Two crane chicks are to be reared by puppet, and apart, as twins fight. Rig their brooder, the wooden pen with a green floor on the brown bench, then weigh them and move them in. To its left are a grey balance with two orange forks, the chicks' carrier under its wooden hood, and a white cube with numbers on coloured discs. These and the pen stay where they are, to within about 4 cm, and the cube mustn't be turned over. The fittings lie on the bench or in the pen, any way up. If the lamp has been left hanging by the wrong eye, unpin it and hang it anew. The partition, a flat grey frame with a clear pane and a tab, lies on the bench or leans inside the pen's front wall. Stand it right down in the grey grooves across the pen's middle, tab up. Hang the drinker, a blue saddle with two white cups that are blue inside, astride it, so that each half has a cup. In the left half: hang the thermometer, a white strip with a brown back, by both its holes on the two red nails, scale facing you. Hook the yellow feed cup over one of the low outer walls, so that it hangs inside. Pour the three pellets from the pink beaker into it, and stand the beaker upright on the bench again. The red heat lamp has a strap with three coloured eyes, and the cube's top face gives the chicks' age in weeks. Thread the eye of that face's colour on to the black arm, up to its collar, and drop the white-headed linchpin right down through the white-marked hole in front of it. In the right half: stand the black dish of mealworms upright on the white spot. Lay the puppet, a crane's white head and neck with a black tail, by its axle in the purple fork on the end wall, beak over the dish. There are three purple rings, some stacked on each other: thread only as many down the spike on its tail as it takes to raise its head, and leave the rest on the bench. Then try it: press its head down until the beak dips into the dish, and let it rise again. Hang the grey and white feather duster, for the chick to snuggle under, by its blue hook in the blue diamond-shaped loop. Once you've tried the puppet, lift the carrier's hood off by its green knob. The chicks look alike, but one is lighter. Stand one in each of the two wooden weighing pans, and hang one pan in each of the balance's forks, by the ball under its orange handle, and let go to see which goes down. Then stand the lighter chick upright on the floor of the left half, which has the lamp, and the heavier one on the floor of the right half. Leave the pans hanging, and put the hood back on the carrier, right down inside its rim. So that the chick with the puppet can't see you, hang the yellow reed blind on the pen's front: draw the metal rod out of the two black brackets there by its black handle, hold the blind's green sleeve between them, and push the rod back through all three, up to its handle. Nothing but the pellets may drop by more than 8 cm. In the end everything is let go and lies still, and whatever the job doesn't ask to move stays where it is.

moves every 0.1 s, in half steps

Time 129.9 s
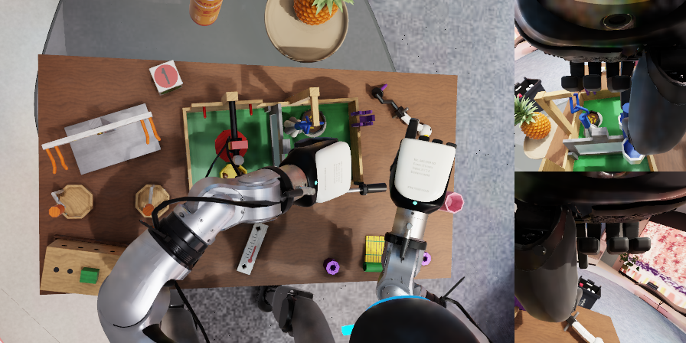C601 R603680254546567558506563423034e611649170 L550679236501600501600499508015e488625206

L498510494
L498508496
L498504498
hold
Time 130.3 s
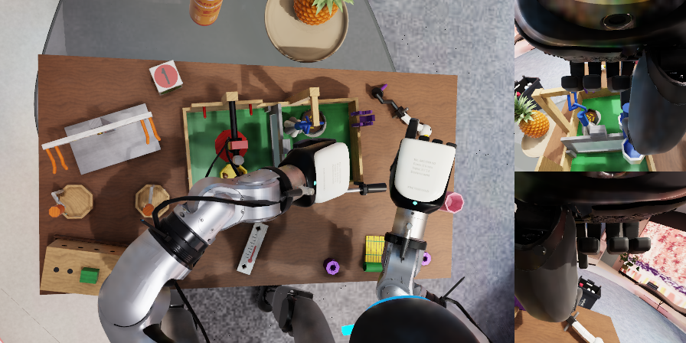C601 R603680254546567558506563423034e611649170 L550680236500600501600500508015e489626206

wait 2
L498514498
L498526500498500498491
L496536502
L494536504
